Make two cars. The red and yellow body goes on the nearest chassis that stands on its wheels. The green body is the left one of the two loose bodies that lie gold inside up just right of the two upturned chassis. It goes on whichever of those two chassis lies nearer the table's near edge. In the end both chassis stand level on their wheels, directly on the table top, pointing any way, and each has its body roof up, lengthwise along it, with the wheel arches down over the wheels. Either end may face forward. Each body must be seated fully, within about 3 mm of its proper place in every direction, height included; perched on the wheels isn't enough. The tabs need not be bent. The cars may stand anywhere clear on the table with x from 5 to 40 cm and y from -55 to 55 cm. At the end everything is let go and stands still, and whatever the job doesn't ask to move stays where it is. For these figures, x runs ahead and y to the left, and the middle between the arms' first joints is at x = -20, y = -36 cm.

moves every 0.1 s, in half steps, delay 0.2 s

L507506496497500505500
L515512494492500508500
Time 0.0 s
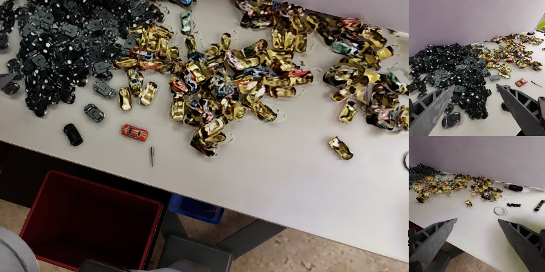C573 R605664261493557582600500509078e570596149 L394667346557560556572497431079e373601238

L546532485476500522500
L570550476465500535500
L596556470460504540500
L599562467455504545500
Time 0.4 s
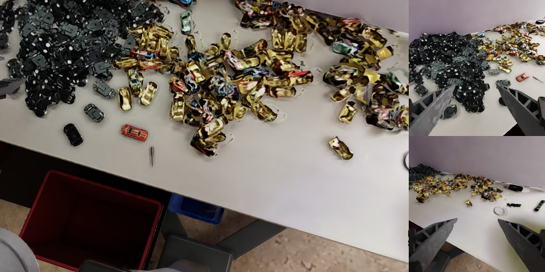C573 R605664261493557582600500509078e570596149 L399673343547574549574497433079e373599241

L605568466453504546500
L603572466453506546500
L585578470458508540500
L564582475465506535500
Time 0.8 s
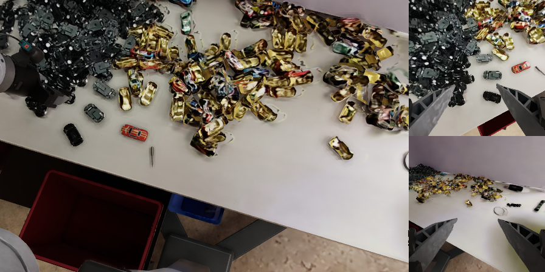C573 R605664261493557582600500509078e570596149 L418686337519596521577498436079e376592260

L533560482478504521500e584470608
L515530493492506510500e552474556
L494510501
L497502503
